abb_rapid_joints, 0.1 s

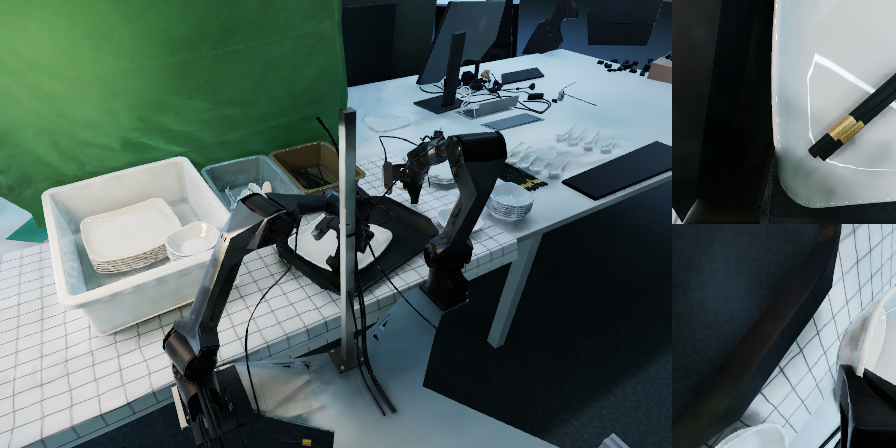R joints -15 76 -37 -24 19 -58, 306 -409 109, 56 -29 -78, 69 -35 63, 3. L joints -74 125 -100 13 62 -107, 174 -134 34, 22 -6 -97, 45 -88 15, 100. Camera -569 300 772, 72 -38 -59, -47 -88 0
T_ROB_R: MoveAbsJ [-15.2,75.6,-36.5,-23.6,18.6,-57.7], vmax, fine, tool0;
T_ROB_R: g_MoveTo 3.1;
T_ROB_L: MoveAbsJ [-74.4,125.4,-99.9,13.5,62.5,-107.3], vmax, fine, tool0;
T_ROB_L: g_MoveTo 99.8;

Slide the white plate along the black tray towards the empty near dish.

T_ROB_R: g_MoveTo 0.0;
T_ROB_L: MoveAbsJ [-72.2,121.6,-93.3,14.2,57.5,-106.4], vmax, fine, tool0;
